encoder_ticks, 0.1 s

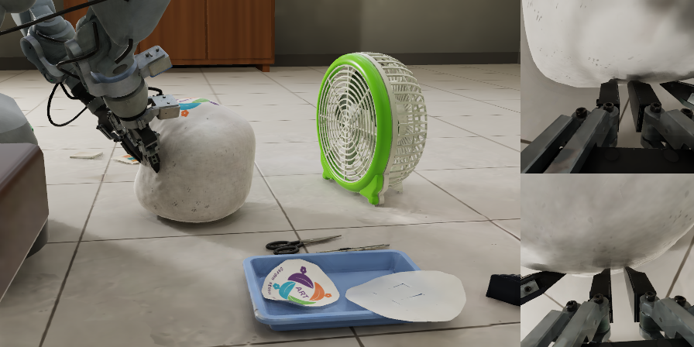R joints -12 45 -92 111 103 19 35, 261 -41 128, 37 41 -83, 15 -91 -39, 14. L joints 46 -42 58 -112 -94 -19 -38, 253 28 131, 46 -39 -80, 13 -86 49, 11. Camera -77 -1175 424, 43 86 -26, 89 -45 0
1911,2565,996,3316,3216,2268,2442,14,2570,1567,2712,777,974,1831,1612,11

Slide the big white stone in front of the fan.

1917,2571,1009,3303,3207,2282,2442,14,2564,1563,2702,787,990,1810,1605,12
